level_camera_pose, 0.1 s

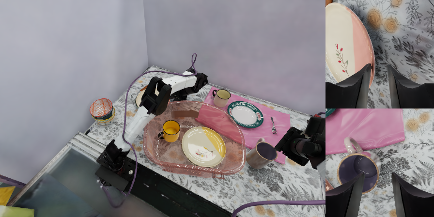R 488 566 253, 41 76 50, 74 4 -67, 44. L 65 668 638, -47 71 52, 82 57 -4, 27. Camera 726, 0 77 64, 100 -1 0
R622642313541576550574504433044 L516667409453571552582557496027

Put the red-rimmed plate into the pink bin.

R622641313541576550574504433045 L513667410451569554581559498028
